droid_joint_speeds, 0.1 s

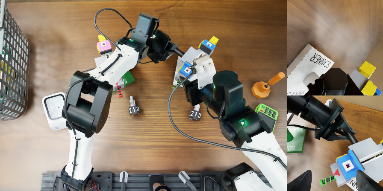R joints 24 61 43 -15 -3 -1, 314 -105 212, 74 38 -55, 45 -89 -1, 54. L joints -25 127 94 -17 30 -79, 473 -70 96, 30 -70 -65, 53 -44 72, 20. Camera 30 32 906, 30 1 -95, 0 -100 -1

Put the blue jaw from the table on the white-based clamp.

[0.76, -0.20, -0.43, -0.02, 1.15, 0.85, 0.59, -0.17, -0.43, -0.75, 0.58, -0.61, -0.69, 0.87]
